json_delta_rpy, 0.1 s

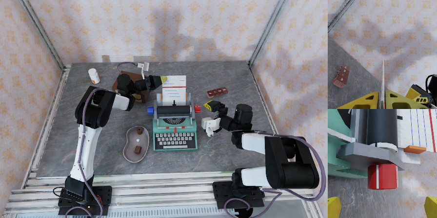R 316 -206 115, 69 64 -34, 44 0 90, 74. L 462 -24 189, 18 -97 17, -72 -1 70, 1. Camera -161 14 866, 56 -3 -83, -4 -100 1

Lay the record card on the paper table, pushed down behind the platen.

{"left": {"position": {"x": -0.4, "y": 0.0, "z": -0.5}, "grip": 0.00}}
